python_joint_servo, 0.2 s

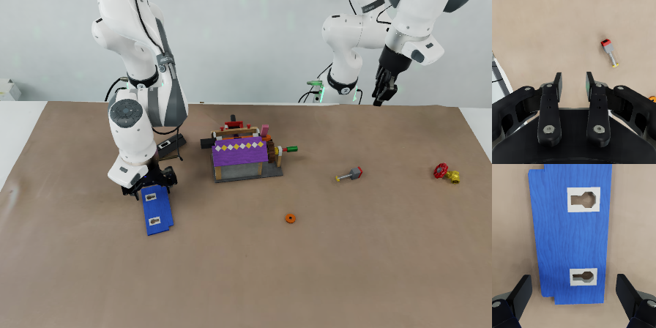R joints 36 18 -24 -119 8 135 -7, 566 -279 25, 0 -2 -100, 27 -96 2, 88. L joints -12 -32 2 -136 1 105 -87, 385 368 253, 0 0 -100, 98 -18 0, 33. Camera 1073 -34 853, -60 3 -80, 2 100 3
right.servo_j([0.624, 0.309, -0.422, -2.077, 0.134, 2.352, -0.124])
right.gripper.move(0.088)
left.servo_j([-0.214, -0.555, 0.038, -2.371, 0.009, 1.825, -1.515])
left.gripper.move(0.033)

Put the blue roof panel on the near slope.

right.servo_j([0.601, 0.327, -0.404, -2.063, 0.166, 2.352, -0.165])
right.gripper.move(0.087)
